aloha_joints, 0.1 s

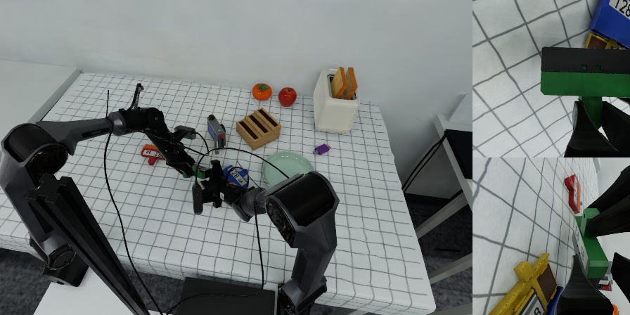R joints 42 99 -31 -10 -38 -65, 288 -4 84, 60 67 -44, 51 10 85, 35. L joints -28 105 -74 -24 57 9, 296 53 84, -6 -35 -93, -42 -84 35, 20. Camera -158 -172 766, 61 9 -78, 16 -99 1
[-0.485, 1.835, -1.283, -0.424, 0.993, 0.154, 0.20, 0.729, 1.727, -0.534, -0.168, -0.671, -1.137, 0.35]

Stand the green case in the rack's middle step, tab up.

[-0.485, 1.835, -1.283, -0.424, 0.993, 0.154, 0.00, 0.723, 1.759, -0.564, -0.180, -0.675, -1.129, 0.36]
